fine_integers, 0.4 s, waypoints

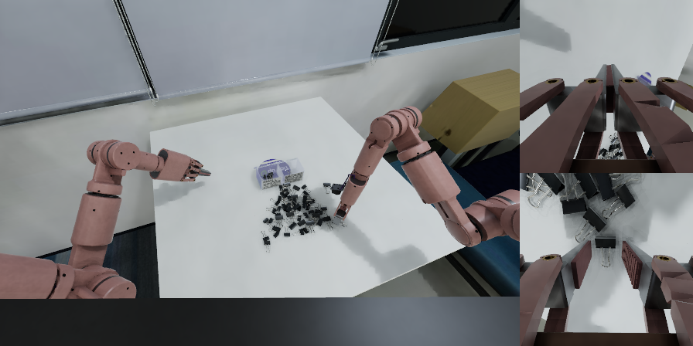R 425 -249 30, -6 5 -100, 83 -55 -8, 34. L 570 187 77, 48 -46 -74, 53 -52 67, 0. Base. Camera 59 0 658, 66 0 -75, 0 -100 -1
42484,-24916,3038,-27057,-14553,487,3443,56977,18726,7706,22524,9493,3658,0,0,0,0

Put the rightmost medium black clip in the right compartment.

42484,-24916,2038,-27053,-14554,481,3370,56974,18776,7683,22486,9512,3642,0,4,12,-4
